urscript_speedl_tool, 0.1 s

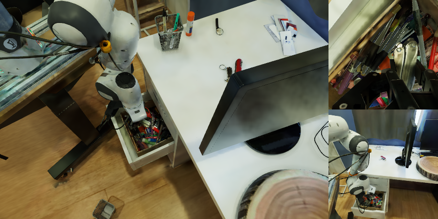R -125 956 432, 5 100 -2, 35 0 94, 32. Camera 662, 0 89 46, 100 0 0

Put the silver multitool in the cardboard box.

speedl(in_tool([0.000, 0.000, 0.000, 0.00, 0.00, 0.00]), a=5)
rq_move(255)
